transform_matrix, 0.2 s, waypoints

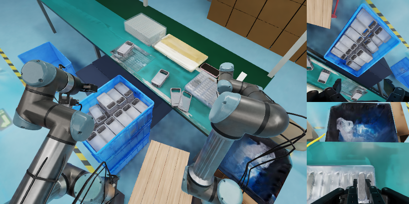R 550 -440 66, -24 -24 -94, -73 68 1, 20. L 373 356 420, 48 -2 -88, 2 100 -1, 88. Camera -82 48 1039, 55 0 -84, 3 -100 3
right matrix: -0.639 -0.732 -0.237 0.550 -0.690 0.682 -0.244 -0.440 0.340 0.008 -0.940 0.066; gripper: 0.020
left matrix: -0.876 0.023 0.483 0.373 0.014 1.000 -0.021 0.356 -0.483 -0.011 -0.876 0.420; gripper: 0.088

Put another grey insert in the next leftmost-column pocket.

right matrix: -0.640 -0.731 -0.235 0.547 -0.687 0.682 -0.250 -0.441 0.343 0.001 -0.939 0.063
left matrix: -0.876 0.022 0.483 0.373 0.014 1.000 -0.021 0.356 -0.483 -0.011 -0.876 0.421
